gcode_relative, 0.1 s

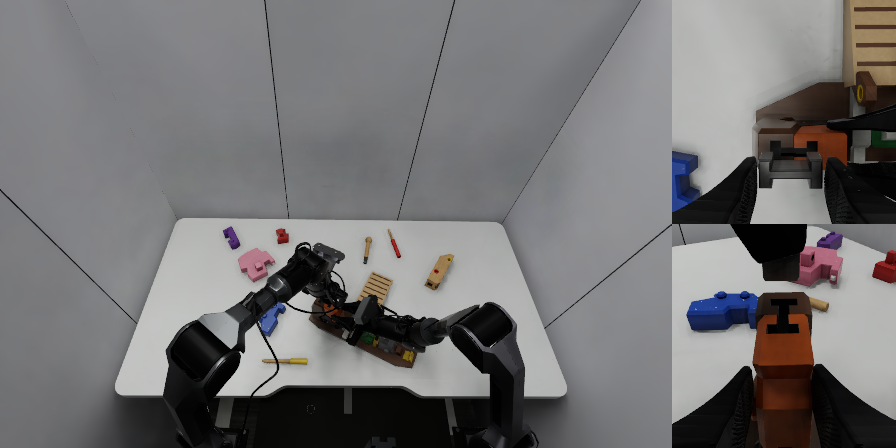R 315 30 84, 42 86 -30, 90 -44 0, 30. L 333 72 157, 23 -13 -97, -44 -90 2, 36. Camera -101 59 970, 63 -2 -77, 0 -100 2

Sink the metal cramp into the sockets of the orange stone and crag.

T1 G91 G1 X0.0 Y0.0 Z0.0 A0.0 B0.0 C0.0 S0.0
T2 G91 G1 X-0.1 Y-0.4 Z-2.6 A0.0 B0.0 C0.0 S0.0
